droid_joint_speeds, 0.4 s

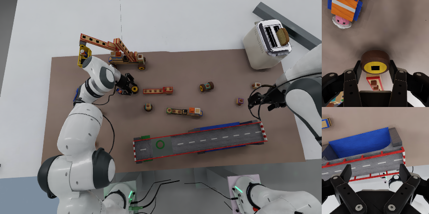R joints 16 -7 -8 -106 3 85 18, 449 -319 277, -25 4 -97, -15 -99 0, 87. L joints -7 34 2 -91 -34 115 -63, 666 285 21, -10 -50 -86, 98 -19 0, 51. Camera 324 140 934, 23 -2 -97, -5 -100 1

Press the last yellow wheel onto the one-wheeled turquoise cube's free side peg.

[0.00, 0.00, 0.00, 0.00, 0.00, 0.00, 0.00, 0.00, -0.05, -0.34, -0.01, -0.26, 0.01, -0.01, -0.14, 0.87]
